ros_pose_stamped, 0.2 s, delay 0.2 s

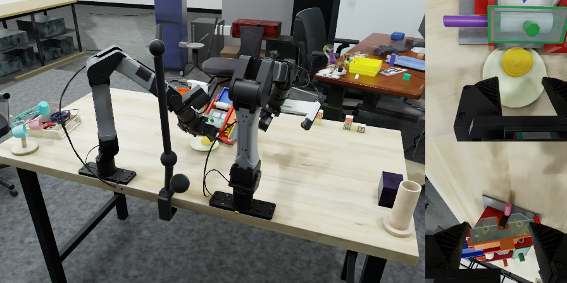R 374 -230 134, 46 28 -84, -89 16 -43, 93. L 297 4 55, 62 -12 -77, -18 -98 1, 68. Camera -879 -484 740, 81 31 -49, 36 -93 0
right_pose: {position: {x: 0.3737, y: -0.2298, z: 0.1345}, orientation: {x: -0.646, y: 0.709, z: -0.052, w: 0.278}}
right_gripper: {position: 0.0930}
left_pose: {position: {x: 0.2975, y: 0.0042, z: 0.0554}, orientation: {x: 0.938, y: -0.086, z: 0.335, w: 0.033}}
left_gripper: {position: 0.0684}

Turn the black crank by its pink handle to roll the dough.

right_pose: {position: {x: 0.3739, y: -0.2300, z: 0.1324}, orientation: {x: -0.647, y: 0.709, z: -0.050, w: 0.276}}
right_gripper: {position: 0.0934}
left_pose: {position: {x: 0.3026, y: 0.0027, z: 0.0508}, orientation: {x: 0.938, y: -0.086, z: 0.335, w: 0.035}}
left_gripper: {position: 0.0678}
